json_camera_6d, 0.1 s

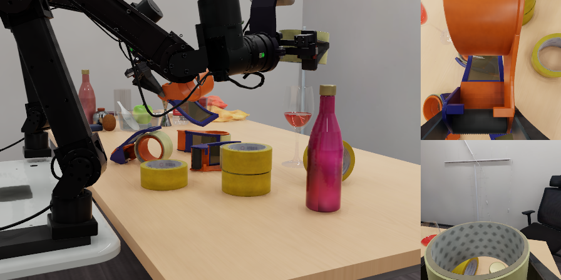R 159 -161 826, 77 -22 60, 63 17 -76, 85. L -97 -128 1170, 59 80 -4, -63 44 -64, 60. Camera 288, 0 -98 -18
{"right": {"position": [0.159, -0.161, 0.826], "rotation": [-0.066, -0.961, -0.269, 0.634, 0.168, -0.755], "gripper": 0.085}, "left": {"position": [-0.097, -0.128, 1.170], "rotation": [0.497, -0.405, -0.767, -0.632, 0.437, -0.640], "gripper": 0.060}}

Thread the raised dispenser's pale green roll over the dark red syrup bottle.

{"right": {"position": [0.164, -0.156, 0.817], "rotation": [-0.096, -0.957, -0.274, 0.607, 0.162, -0.778], "gripper": 0.044}, "left": {"position": [-0.097, -0.128, 1.170], "rotation": [0.497, -0.404, -0.768, -0.633, 0.436, -0.639], "gripper": 0.019}}
